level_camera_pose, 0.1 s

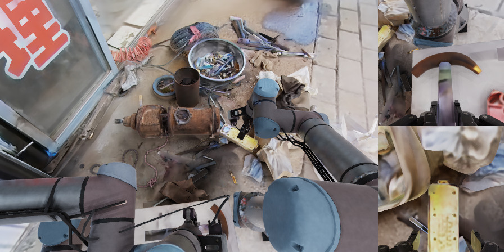R 242 826 468, -4 100 2, -55 0 -84, 76. L 9 635 46, 17 95 27, 7 26 -96, 26. Camera 924, -1 85 52, 100 2 0
R560706367496600502445500416076 L502659262517595527507526404026

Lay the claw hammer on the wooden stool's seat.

R560690367496600503445500416076 L501666261517595527507526404000
